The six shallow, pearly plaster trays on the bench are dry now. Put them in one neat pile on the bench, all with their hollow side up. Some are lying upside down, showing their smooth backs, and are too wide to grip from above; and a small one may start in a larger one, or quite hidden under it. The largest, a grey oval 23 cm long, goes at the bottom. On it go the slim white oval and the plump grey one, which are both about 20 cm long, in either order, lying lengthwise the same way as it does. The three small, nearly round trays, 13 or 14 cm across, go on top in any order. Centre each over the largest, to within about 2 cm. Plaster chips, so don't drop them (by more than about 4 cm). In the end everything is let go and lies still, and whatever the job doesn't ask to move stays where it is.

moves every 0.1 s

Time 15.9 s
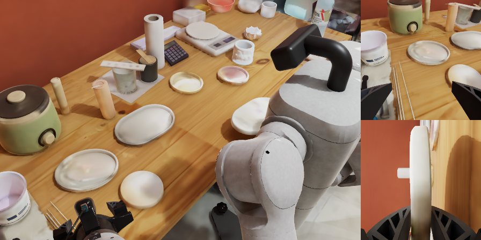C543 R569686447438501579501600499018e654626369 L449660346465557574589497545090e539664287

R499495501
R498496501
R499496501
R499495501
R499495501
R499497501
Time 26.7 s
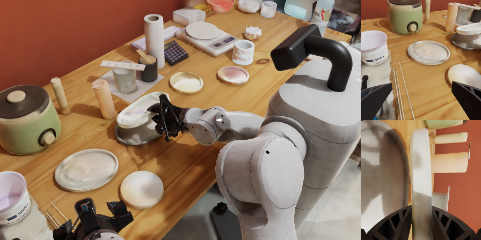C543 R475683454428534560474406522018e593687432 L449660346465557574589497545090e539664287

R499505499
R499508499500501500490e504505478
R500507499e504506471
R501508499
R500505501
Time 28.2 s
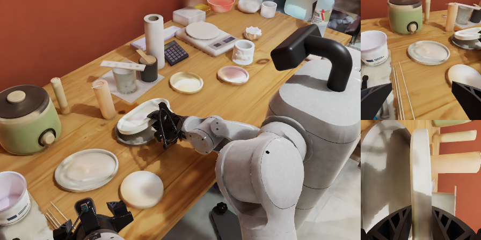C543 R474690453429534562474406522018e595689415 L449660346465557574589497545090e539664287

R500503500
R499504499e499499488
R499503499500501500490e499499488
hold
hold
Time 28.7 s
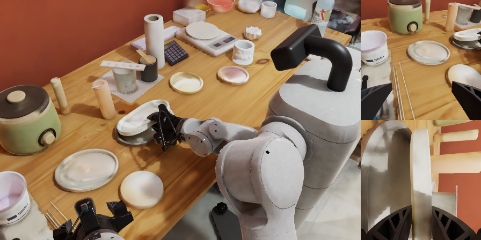C543 R474691453430534563474406523018e595689412 L449660346465557574589497545090e539664287

hold
hold
R500500501500500500527
R500500501500500500528
R500500500500500500522
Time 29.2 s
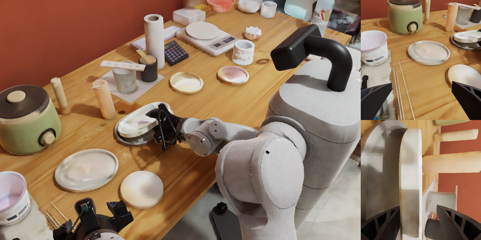C543 R474691453430534563475406522043e595689412 L449660346465557574589497545090e539664287

hold
hold
hold
hold
R501503500496500495500
R501503500496500495500e493500506 Le500500500
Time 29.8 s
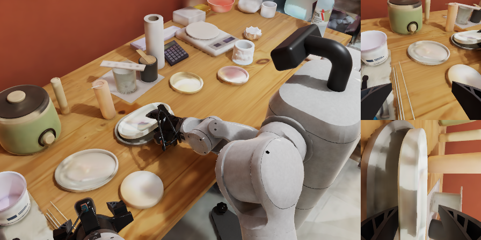C543 R475692453431539561471408525045e594688412 L449660346465557574589497545090e539664287

R499499501495500495500
R500504499492500491500
R500502500491501490500
R504499497495500495500
R504498497e501500505 Le500500500
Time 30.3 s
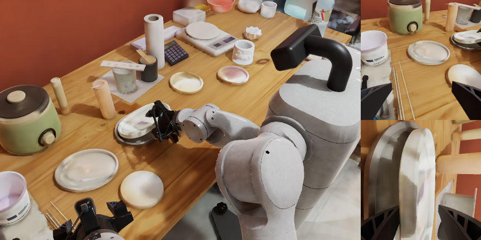C543 R475693452437553557460415535045e588688413 L449660346465557574589497545090e539664287

R507501494
R509500492
R511500490
R507501493e506501503 Le500500500
R506501494
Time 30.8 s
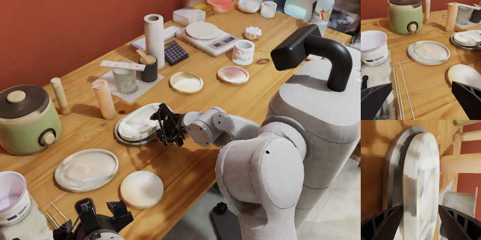C543 R479693449437553557460415535045e592688414 L449660346465557574589497545090e539664287

R507500494
R506500495e504501504 Le500500500
R505501495
R505496496
R503496497e500500503 Le500500500
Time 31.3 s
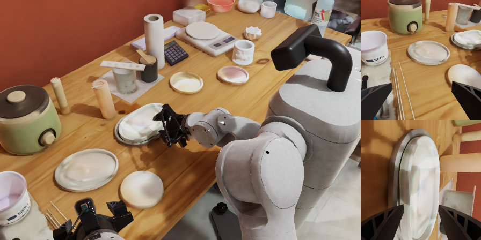C543 R482691447437553557460415535045e593688415 L449660346465557574589497545090e539664287

R502493497
R503490497
R502493497e498500501 Le500500500
R502492497
R503489496
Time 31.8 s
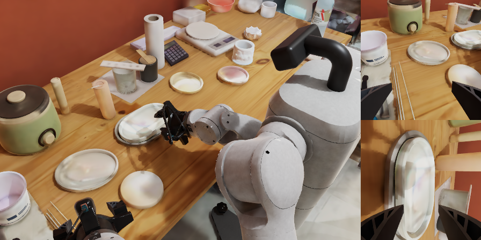C543 R483687446437553557460415535045e592688416 L449660346465557574589497545090e539664287

R503486496
R502492497
R501498498
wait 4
R500502501499501500500e500500499
R500502508496502501500e500500499
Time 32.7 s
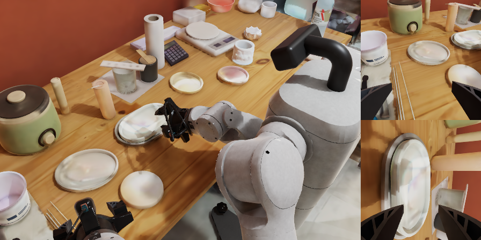C543 R483684445437553556461415536045e591688415 L449660346465557574589497545090e539664287

R501504517493504503500e501500499
R503505527491507505500e502500500
R506507535489510506500e503500500
R510507543487512508500e503500499
R514508549486514510500e504500499
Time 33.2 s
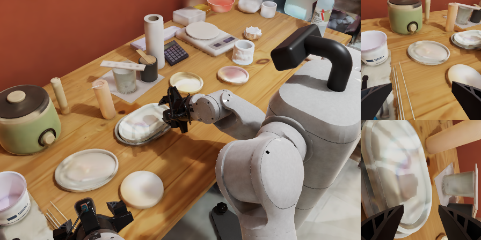C543 R486687461438557554477421557045e592688415 L449660346465557574589497545090e539664287

R519508555485517511500e504500499
R526508559484519511500e503500499
R532507561485520512500e504500499
R539507562486522513500e506501499
R545508561486523513500e506500498
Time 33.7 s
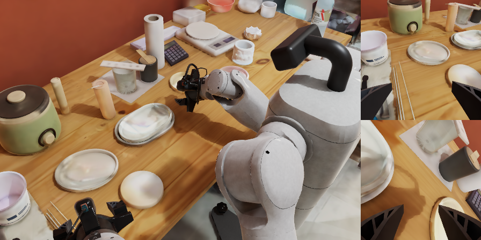C543 R500691489444559558517439577045e595689414 L449660346465557574589497545090e539664287

R550507559487523513500e506500498
R554507555489523513500e506500498
R556507549490522512500e507500497
R556507542491520511500e506500498
R553505537493519510500e505500498
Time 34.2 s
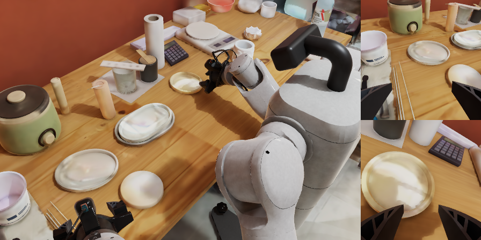C543 R527694513454558567557462573045e598689413 L449660346465557574589497545090e539664287

R549505530494517508500e504500498
R541504522495513506500e503500499
R531503515496510504500e503500499
R519502509498506503500e502500499
R508500504e501500499
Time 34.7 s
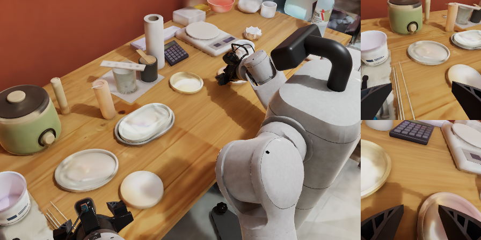C543 R542695522460559570572472564045e599689413 L449660346465557574589497545090e538664287

R503500501
hold
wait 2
L499500500499501500500e498499499
L496501502497504502500e494494494
L492502505495507504500e488488489
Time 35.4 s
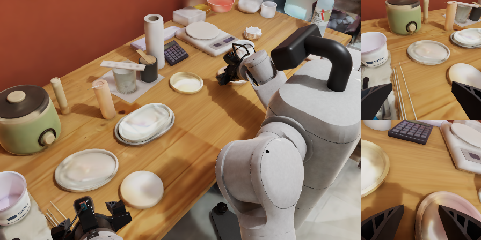C543 R542695522461559570572473563045e599689413 L448660347466558574591500542090e536662285

L489505507493511505500e482482484
L487507510491515506500e474476481
L484508513489517507500e468469480
L483510518488520507500e462464481
L484513522488522507500e457460485
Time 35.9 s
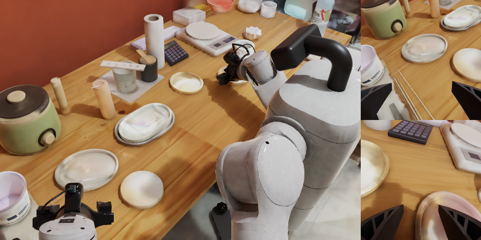C543 R542695522461559570572473563045e599689413 L440663354479566573598518512090e521649278

L485516527489524507500e454457490
L487520531490525507500e451455496
L490524534490525506500e449454504
L494527535491525504500e448455512
L499529537492526503500e448458520
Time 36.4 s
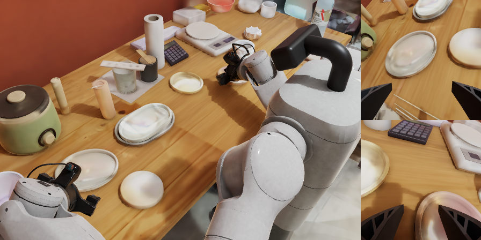C543 R542695522461559570572473563045e599689413 L435673371502574567589529466090e497628279

L503530536494525502500e450463527
L507531535495523502500e455467532
L509531533495521501500e459473536
L514532530496520499500e463479538
L514528526498518499500e469482537
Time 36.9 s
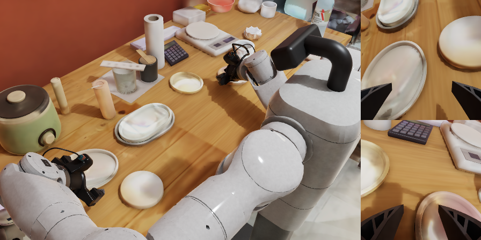C543 R542695522461559570572473563045e599689413 L440687388525578558568529433090e477614294

L511520523499515500500e475486534
L510515520499512500500e481491530
L510515513498509499500e486495523
L507510507499506499500e492498515
L503505502e496499506
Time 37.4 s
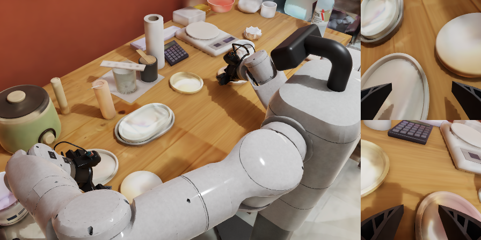C543 R542695522461559570572473563045e599689413 L444693395534578553556528422090e469610306

L500503500
hold
hold
hold
hold
L500504500500500500460
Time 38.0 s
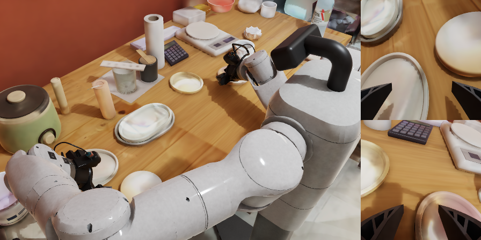C543 R542695522461559570572473563045e599689413 L444693396535578553556528422083e469610306

L500506500500500500460
L501508500499500500460
L500507501499500500471
L500506500500500500483
L500506500500500500494
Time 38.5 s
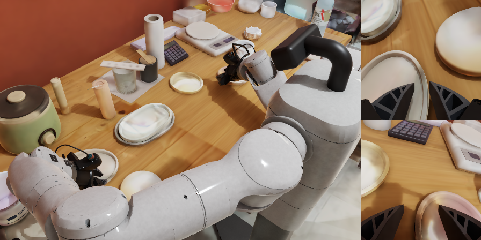C543 R542695522461559570572473563045e599689413 L444696396535578553556528422029e468610308

L500506500e498493506
L500505500e497492507
L498502500
L498501502
L499502501
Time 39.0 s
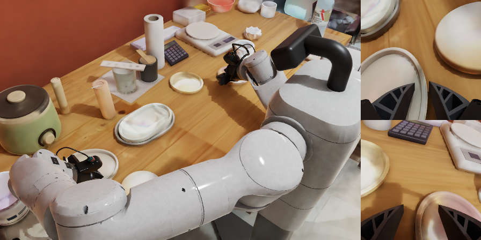C543 R542695522461559570572473563045e599689413 L444699396535578553556528422029e468608310

L500503500
L500503500
L500503500
L500503500
L500504500e498495505
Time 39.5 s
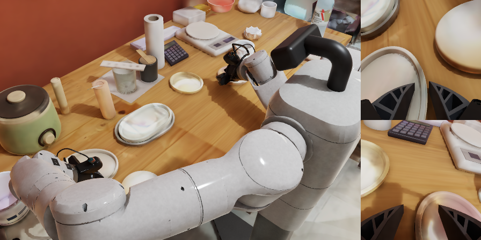C543 R542695522461559570572473563045e599689413 L444700396535578553556528422029e467608311

L500504500e498494505
L499501501
L499500502
L499501501
hold
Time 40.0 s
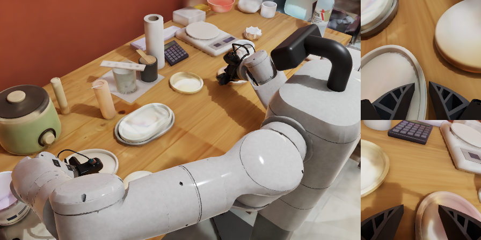C543 R542695522461559570572473563045e599689413 L444701397535578553556528422029e467607312

hold
hold
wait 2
L500501500500499500471
L500501500500499500471
L501500499500500500485
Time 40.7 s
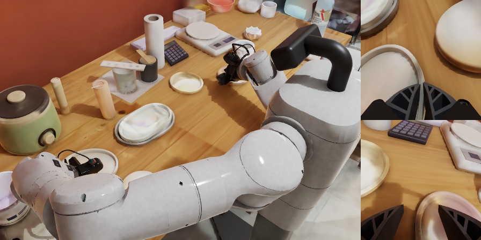C543 R542695522461559570572473563045e599689413 L444701397534578553557528422010e467607312

L500500499500500500491
L500500500500500500491
L500500500500500500491
L500494500
L500488500
L499483502
L498480504
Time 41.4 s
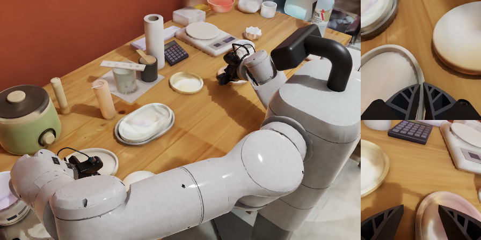C543 R542695522461559570572473563045e599689413 L444698395535578551557526422010e468607310

L498480504
L497482504
L498488504
L498493504
L499496504
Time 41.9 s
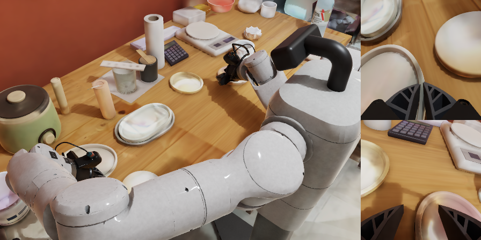C543 R542695522461559570572473563045e599689413 L444694396535578552557527422010e468606309

L498496504
L498496503
L499496503
L499497502
L499498502
hold
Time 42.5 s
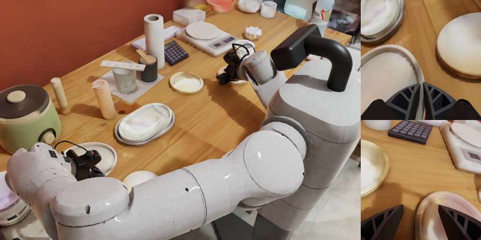C543 R542695522461559570572473563045e599689413 L444693396534578553557527422010e468606309

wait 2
L503497508501499500491e500499501
L511492526504495498491e499498503
L522484547507492497491e498497505
L532480559508490496491e497495508
L540478562507489496491e497494510
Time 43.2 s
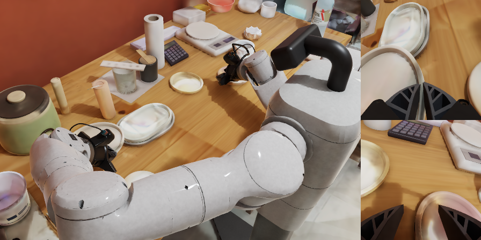C543 R542695522461559570572473563045e599689413 L452687416529571565569531435010e468604311

L545481555504488496491e497494510
L546484543502490497491e497494509
L543490530500492498491e498495508
L534494518499494499491e498496507
L523497509e499497504
